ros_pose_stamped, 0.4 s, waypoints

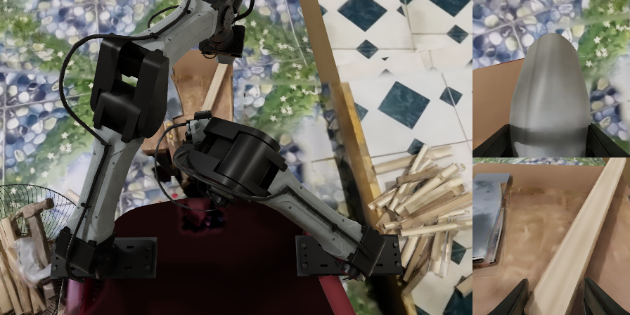R 333 66 97, 92 13 -37, 14 -99 1, 37. L 507 1 164, 28 -8 -96, -16 -99 4, 51. Camera 14 -23 912, 26 0 -96, -1 -100 0
right_pose: {position: {x: 0.3327, y: 0.0655, z: 0.0969}, orientation: {x: -0.825, y: -0.063, z: -0.560, w: 0.037}}
right_gripper: {position: 0.0374}
left_pose: {position: {x: 0.5071, y: 0.0008, z: 0.1637}, orientation: {x: 0.986, y: -0.075, z: 0.145, w: 0.031}}
left_gripper: {position: 0.0514}

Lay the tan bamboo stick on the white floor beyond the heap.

right_pose: {position: {x: 0.3217, y: 0.0423, z: 0.1016}, orientation: {x: -0.827, y: 0.002, z: -0.563, w: -0.010}}
right_gripper: {position: 0.0327}
left_pose: {position: {x: 0.5070, y: 0.0008, z: 0.1636}, orientation: {x: 0.986, y: -0.075, z: 0.144, w: 0.031}}
left_gripper: {position: 0.0460}
